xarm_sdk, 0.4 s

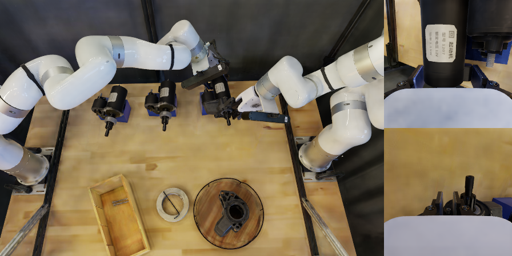R 153 -246 99, -4 43 -90, -9 90 43, 15. L 311 -187 95, -12 -47 -87, -12 88 -46, 77. Camera -324 -67 998, 43 -1 -90, -4 -100 -1
right.set_servo_cartesian([153.4, -245.9, 99.0, 154.3, 0.1, -174.1])
right.set_gripper_position(145)
left.set_servo_cartesian([311.4, -186.6, 95.4, -152.2, -9.1, -177.2])
left.set_gripper_position(734)

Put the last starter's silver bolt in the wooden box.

right.set_servo_cartesian([156.5, -245.1, 99.9, 154.0, 0.0, -173.9])
right.set_gripper_position(0)
left.set_servo_cartesian([311.5, -186.6, 95.3, -152.2, -9.1, -177.2])
left.set_gripper_position(342)
